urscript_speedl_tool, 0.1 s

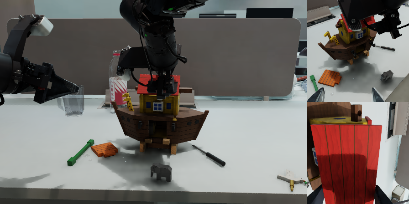R 34 126 633, 13 70 70, 13 -71 69, 53. L -161 101 484, 65 32 68, 72 1 -69, 51. Camera 306, 0 26 96, 100 0 0

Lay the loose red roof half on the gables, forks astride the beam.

speedl(in_tool([-0.003, 0.003, -0.001, 0.00, 0.00, 0.00]), a=5) # right
rq_move(219) # right
speedl(in_tool([0.000, 0.000, 0.000, 0.00, 0.00, 0.00]), a=5) # left
rq_move(110) # left
